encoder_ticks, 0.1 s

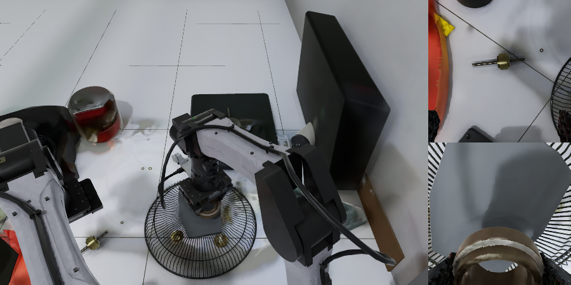R joints 39 109 89 -71 0 -1, 275 40 96, -1 -1 -100, 63 -77 0, 60. L joints 39 59 65 -78 2 0, 155 301 197, 26 17 -95, 61 -79 2, 93. Camera -146 -12 745, 70 5 -72, 8 -100 0
2487,3287,3062,1242,2051,2033,60,2492,2718,2787,1163,2069,2050,93

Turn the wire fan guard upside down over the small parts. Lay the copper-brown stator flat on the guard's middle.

2487,3287,3062,1242,2049,2033,49,2488,2725,2793,1123,2058,2044,94
